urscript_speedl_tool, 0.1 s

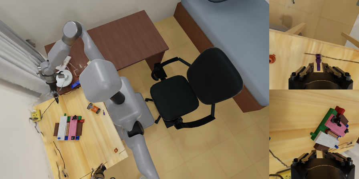R -634 1056 230, -5 72 -70, 57 -55 -61, 14. L -265 1170 -254, -18 96 20, -75 0 -67, 22. Camera 1188, 0 95 31, 100 0 0

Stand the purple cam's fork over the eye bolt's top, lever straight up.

speedl(in_tool([0.000, 0.000, 0.000, 0.00, 0.00, 0.00]), a=5) # right
rq_move(216) # right
speedl(in_tool([0.001, -0.003, 0.002, 0.00, 0.00, 0.00]), a=5) # left
rq_move(255) # left
